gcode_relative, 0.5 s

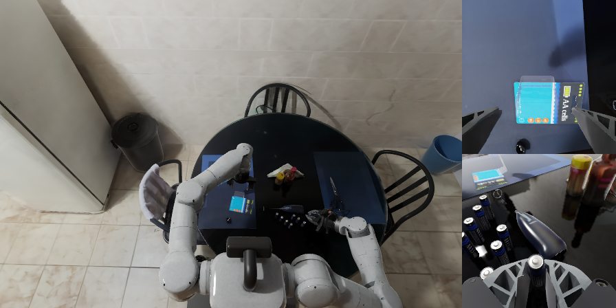R 363 -342 51, 49 65 -57, 79 -61 -1, 14. L 481 10 97, -14 2 -99, -18 -98 0, 72. Camera -139 45 1331, 56 1 -83, 2 -100 0

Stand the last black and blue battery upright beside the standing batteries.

T1 G91 G1 X0.2 Y-0.2 Z-9.3 A-1.0 B0.3 C-0.4 S8.2
T2 G91 G1 X-0.2 Y-0.4 Z0.1 A0.0 B0.0 C0.0 S72.2
